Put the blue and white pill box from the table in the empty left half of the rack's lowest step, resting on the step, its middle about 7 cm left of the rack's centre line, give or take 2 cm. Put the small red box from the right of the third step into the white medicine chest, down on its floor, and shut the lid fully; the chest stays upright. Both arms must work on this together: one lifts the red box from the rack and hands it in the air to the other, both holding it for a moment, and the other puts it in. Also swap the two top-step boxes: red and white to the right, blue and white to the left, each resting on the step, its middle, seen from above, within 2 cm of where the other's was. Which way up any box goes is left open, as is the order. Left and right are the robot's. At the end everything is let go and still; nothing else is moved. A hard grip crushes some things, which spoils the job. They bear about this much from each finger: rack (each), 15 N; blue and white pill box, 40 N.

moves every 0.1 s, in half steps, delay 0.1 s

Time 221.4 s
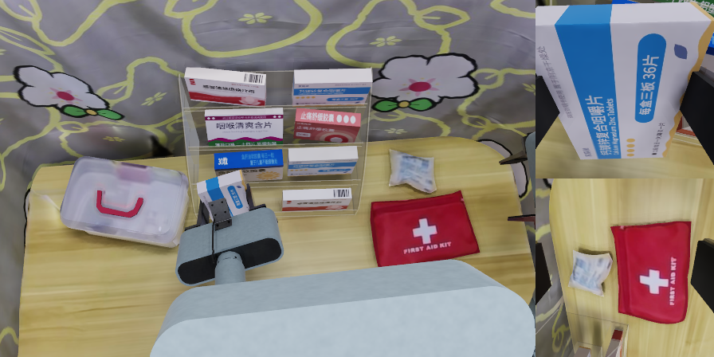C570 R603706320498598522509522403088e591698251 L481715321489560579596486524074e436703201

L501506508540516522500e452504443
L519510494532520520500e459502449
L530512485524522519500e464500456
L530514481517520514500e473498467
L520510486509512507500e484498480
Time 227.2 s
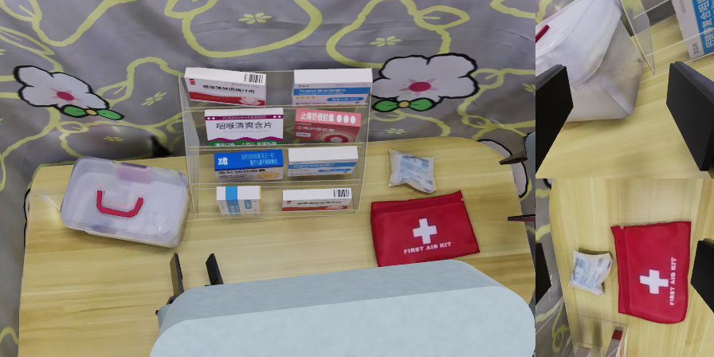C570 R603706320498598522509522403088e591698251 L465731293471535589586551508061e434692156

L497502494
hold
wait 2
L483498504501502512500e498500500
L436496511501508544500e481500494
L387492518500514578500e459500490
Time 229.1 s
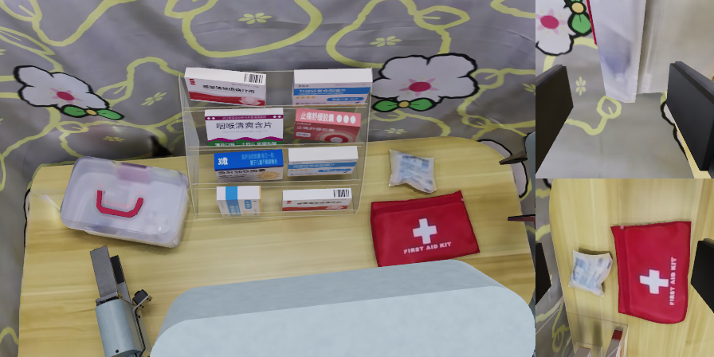C570 R603706320498598522509522403088e591698251 L428728297465504594501600496061e421690151

L505498525
L505498525500500500495
L505498525500500500495
L504494523498502500500e496510516
L504492521e497508512
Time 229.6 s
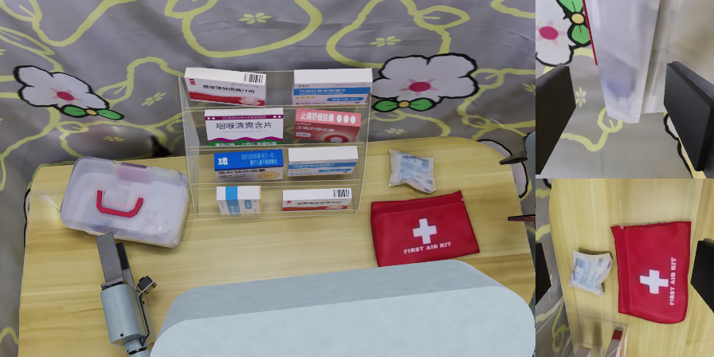C570 R603706320498598522509522403088e591698251 L429727303466504594501600496058e423692154

L504484517494500501500
L501478510487500505500
L500476504488500503500
L500478504488498503500e521492488
L499476506488498503500e519494494
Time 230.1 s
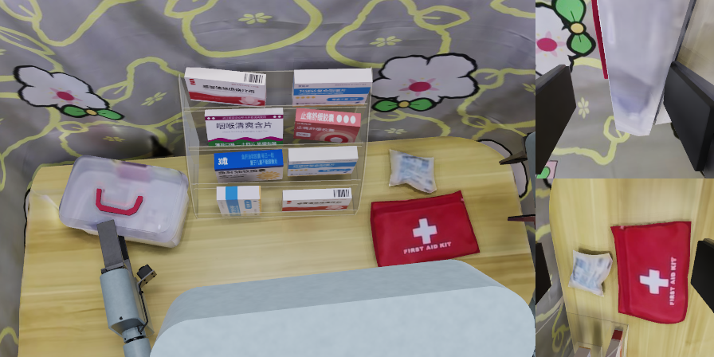C570 R603706320498598522509522403088e591698251 L430723307467512594498599487058e429691153

L501476506490500501500
L501484506492500501500
L499496506494500501500
L501504512e480514516
L502508516e463522526
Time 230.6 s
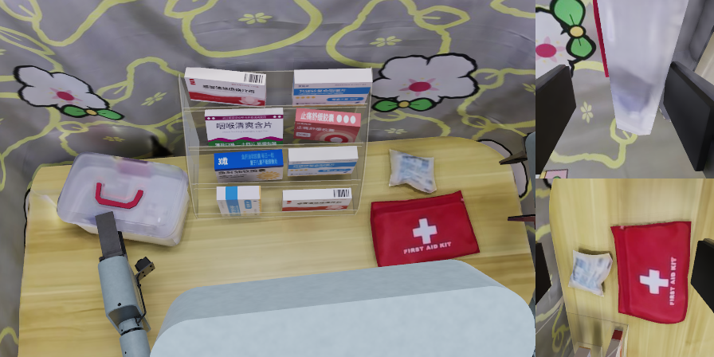C570 R603706320498598522509522403088e591698251 L430719308466519592496598479058e434690153

L506506519500500500495
L504504519500500500495
L501504510500500500484e476512518
L502504502500500500484e464512512
L504502502502502500484
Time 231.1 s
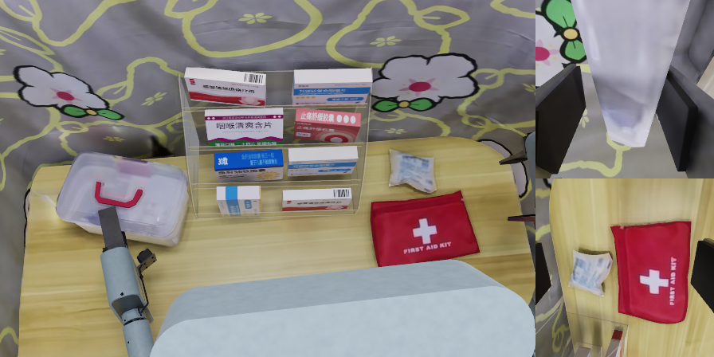C570 R603706320498598522509522403088e591698251 L431721312466519592497598478043e430693158

L500504500500502500484
L500496502494500501484
L499486506488500503484e522498502
L501480508481500504492e529500507
L503478508479500504492
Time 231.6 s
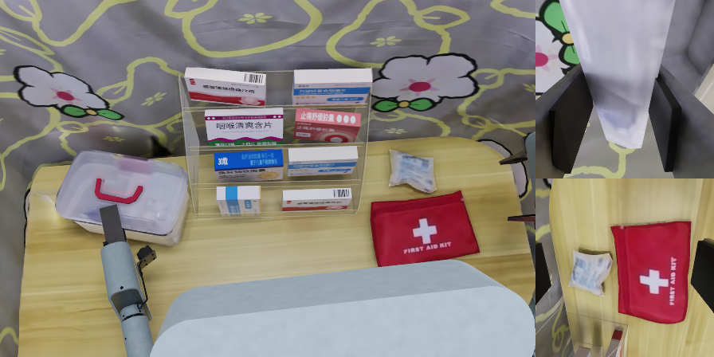C570 R603706320498598522509522403088e591698251 L431719313467524591495596473035e430694159

L503476510479498504492
L503476512480498502490e516512534
L503478512480500502490e489524547
L506476517479502504490
L506474519479502504490
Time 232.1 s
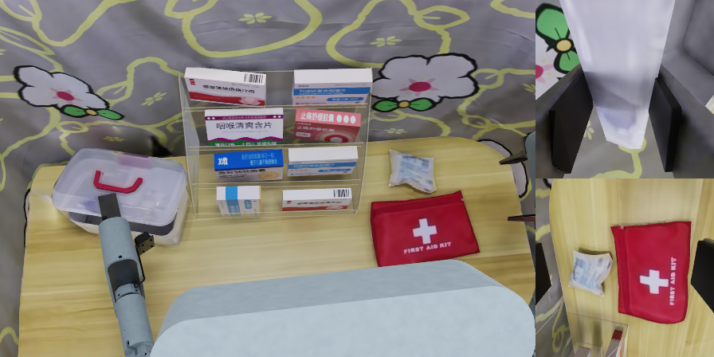C570 R603706320498598522509522403088e591698251 L431713316465542583492587452035e437696168

L504478517477500504490e498524572
L504480519479500504490e481530584
L506478523479502504490
L506480521477502506490
L506480523479502506490e502514597
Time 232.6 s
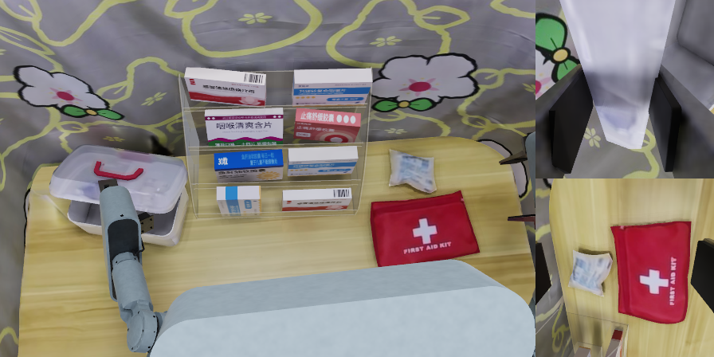C570 R603706320498598522509522403088e591698251 L432709320463556574489577437035e441700185

L506482523479500504490e483514605
L503478526479502506490
L505482525477502506490
L505482527477502504490e497494602
L505486525477502504490e478492608
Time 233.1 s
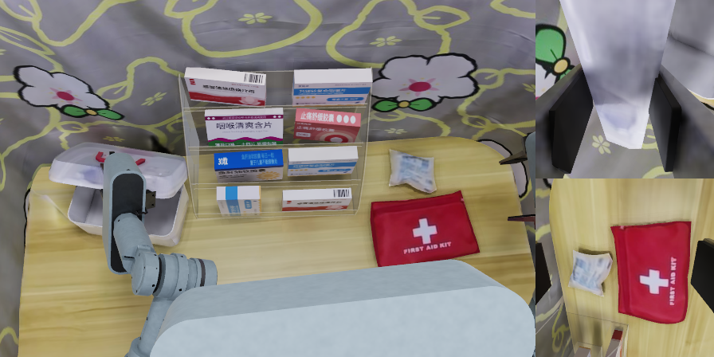C570 R603706320498598522509522403088e591698251 L434704326461571559487559421035e445700211

L503482530479502506490
L503486526477502506490
L503488526477500506490e488476593
L505490525481500504490e470478589
L501488524483502504490
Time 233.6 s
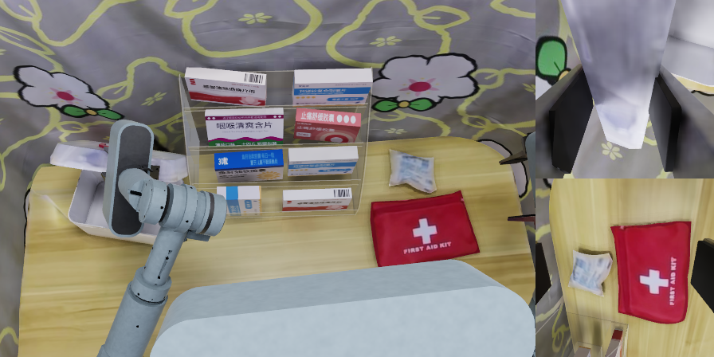C570 R603706320498598522509522403088e591698251 L435702332458579544485542410035e443696234

L501494512490502503490
L501496506e489498513
L500502500500500500516e473502511
L500502500500500500516
L498492498502500500507
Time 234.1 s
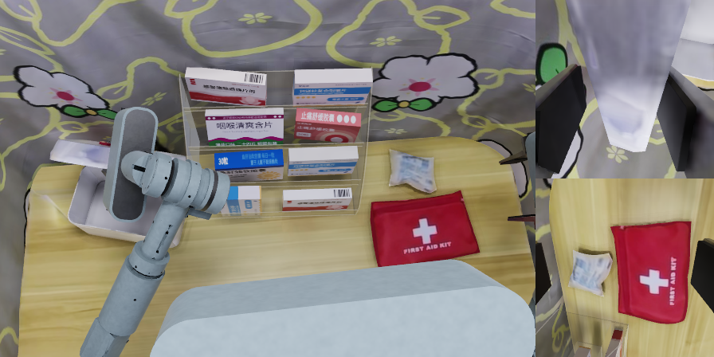C570 R603706320498598522509522403088e591698251 L435702333457581540484536408047e439694242

L499484494e461498524
L499482490e448496535
L495474491
L497476490
L497476490e469490529
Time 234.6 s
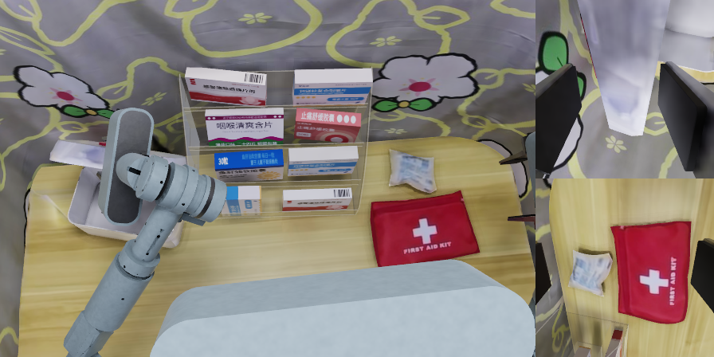C570 R603706320498598522509522403088e591698251 L434698331457581540484537409050e433693246

L497476490e460488534
L495474491
L499478492500500500492
L499482494500500500492e477488524
L498490496500500500495e476492520
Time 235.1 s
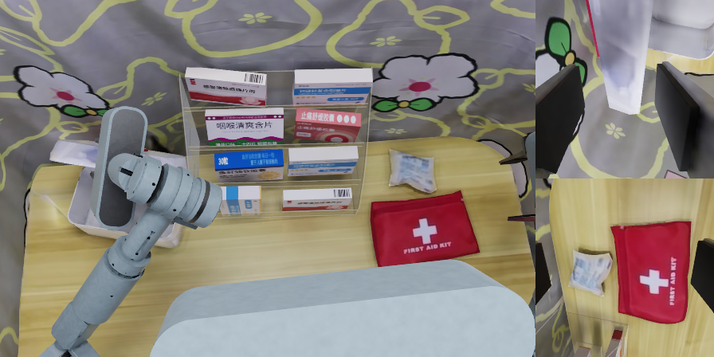C570 R603706320498598522509522403088e591698251 L434692328458581540484537409045e429691251

L498496500
hold
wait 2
L505500507500504500500e493496507
L527492527501514494500e492490517
L555480550503526486500e490480533
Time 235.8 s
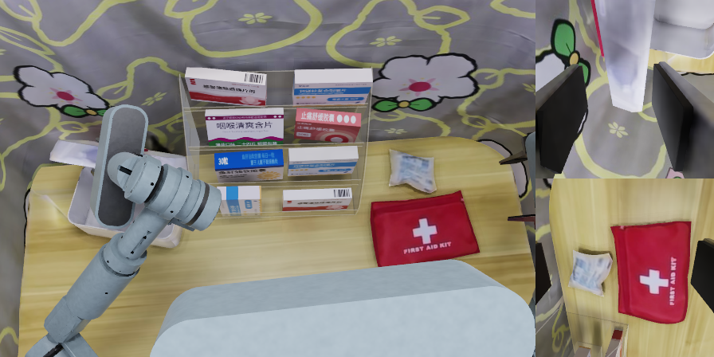C570 R603706320498598522509522403088e591698251 L436690329460582542482537409042e426689254

L580468561506536481500e485472543
L598456563506542479500e483464550
L609448554505546476500e484460555
L608444540505544476500e485460549
L598444525506538481500e485462545
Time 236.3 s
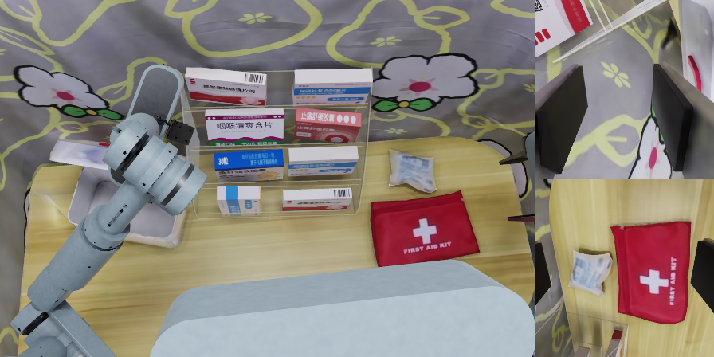C570 R603706320498598522509522403088e591698251 L464679345499584554457549424042e423681266

L573454512503528486500e488470533
L546470505501518490500e494480521
L516488502500506496500e495492508
hold
hold
